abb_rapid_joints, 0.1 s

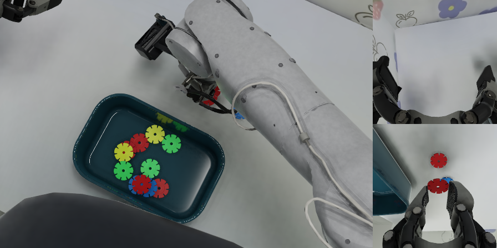R joints -3 -98 -23 -47 0 -12 71, 434 40 82, -3 -5 -100, 95 -31 -1, 29. L joints 82 -84 -117 -118 62 -34 -70, 460 349 243, 79 -20 -58, -26 -96 -3, 121. Camera 193 -10 1037, 17 7 -98, 37 -93 0
T_ROB_R: MoveAbsJ [-3.3,-98.4,-23.3,-47.4,-0.1,-12.1,70.7], vmax, fine, tool0;
T_ROB_R: g_MoveTo 29.1;
T_ROB_L: MoveAbsJ [82.2,-84.2,-116.6,-117.7,61.8,-34.0,-70.0], vmax, fine, tool0;
T_ROB_L: g_MoveTo 120.6;

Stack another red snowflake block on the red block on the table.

T_ROB_R: MoveAbsJ [-9.7,-104.2,-25.7,-34.5,-2.0,-16.0,67.8], vmax, fine, tool0;
T_ROB_R: g_MoveTo 22.7;
